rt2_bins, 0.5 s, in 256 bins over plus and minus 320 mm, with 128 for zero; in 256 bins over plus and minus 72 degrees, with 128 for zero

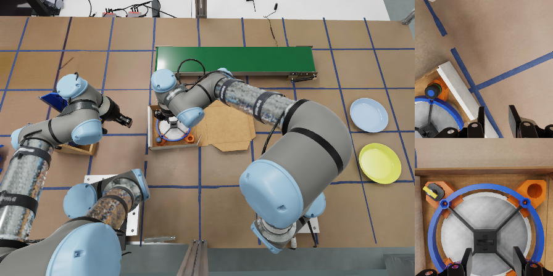R 348 102 88, 0 0 -100, 10 -100 0, 48. L 314 296 137, 1 -14 -99, 43 90 -12, 30. Camera -30 -29 987, 31 -1 -95, -1 -100 1

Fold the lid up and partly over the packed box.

0 131 84 136 137 129 128 115 140 81 130 140 127 140 168
